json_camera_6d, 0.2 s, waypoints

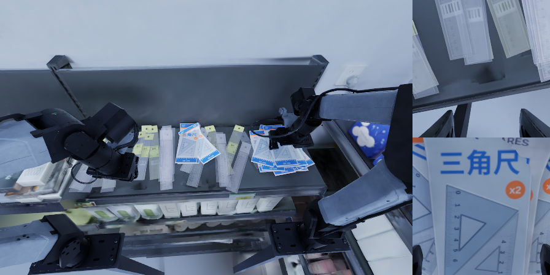R 290 32 667, -3 45 89, 100 -5 6, 94. L -232 102 509, 0 45 90, 99 11 -5, 55. Camera 573, 3 -64 -77
{"right": {"position": [0.290, 0.032, 0.667], "rotation": [-0.074, -0.891, 0.448, 0.997, -0.053, 0.058], "gripper": 0.094}, "left": {"position": [-0.232, 0.102, 0.509], "rotation": [0.116, -0.889, 0.443, 0.993, 0.105, -0.049], "gripper": 0.055}}

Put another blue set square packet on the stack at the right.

{"right": {"position": [0.284, 0.030, 0.655], "rotation": [-0.080, -0.877, 0.474, 0.996, -0.053, 0.071], "gripper": 0.094}, "left": {"position": [-0.232, 0.102, 0.509], "rotation": [0.115, -0.889, 0.444, 0.993, 0.104, -0.050], "gripper": 0.055}}
